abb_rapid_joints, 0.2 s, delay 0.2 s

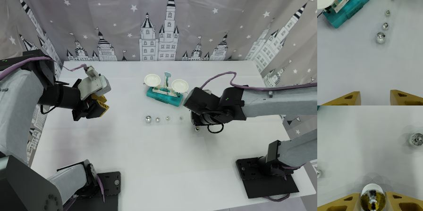R joints 57 89 48 -36 21 57, 206 -101 52, 41 -4 -91, -3 -100 2, 19. L joints 13 68 55 -73 44 83, 209 242 184, 21 -66 -72, -95 -32 1, 25. Camera -73 127 626, 51 -11 -85, -11 -99 6
T_ROB_R: MoveAbsJ [56.7,89.4,47.7,-36.4,21.3,56.5], vmax, fine, tool0;
T_ROB_R: g_MoveTo 19.1;
T_ROB_L: MoveAbsJ [13.4,68.2,55.2,-73.1,44.3,83.4], vmax, fine, tool0;
T_ROB_L: g_MoveTo 25.0;

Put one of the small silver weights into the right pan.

T_ROB_R: MoveAbsJ [48.9,87.8,70.1,-52.4,15.1,33.9], vmax, fine, tool0;
T_ROB_R: g_MoveTo 0.0;
T_ROB_L: g_MoveTo 25.9;
